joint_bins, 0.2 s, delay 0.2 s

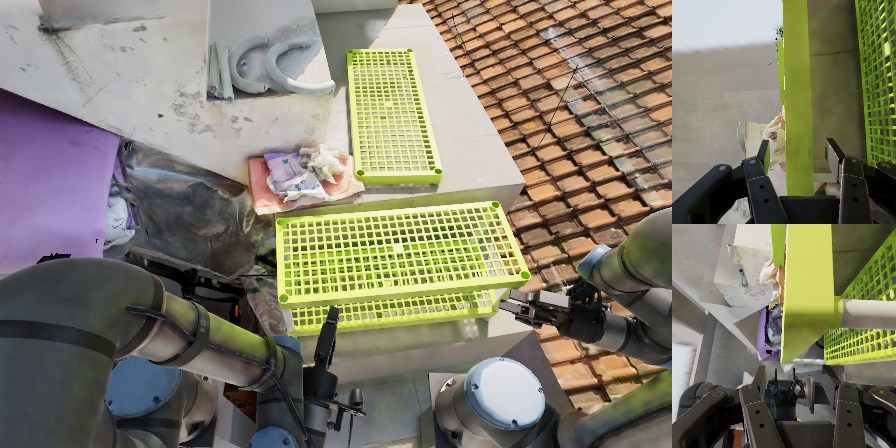R joints -138 -107 -132 -124 151 -97, 199 -384 242, 32 95 2, 6 0 -100, 56. L joints -175 -100 -145 -102 198 -77, 152 -14 245, 98 -20 6, 7 3 -100, 56. Camera -153 -29 1019, 57 2 -82, 3 -100 0

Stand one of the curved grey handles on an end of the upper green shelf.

127 128 128 128 128 128 163 127 128 128 129 126 129 162
